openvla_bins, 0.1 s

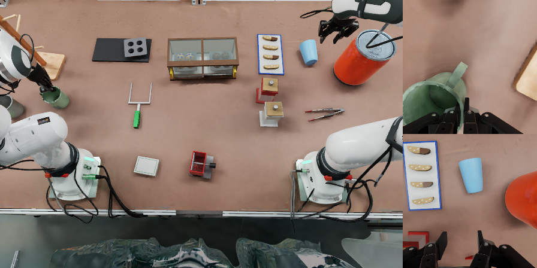R 521 -384 970, 4 32 95, 100 6 -6, 50. L -704 -214 1121, 0 35 94, -32 -89 33, 8. Camera 1034, -1 -36 -93

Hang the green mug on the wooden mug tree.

137 125 126 126 128 129 142 128 124 118 128 128 129 0
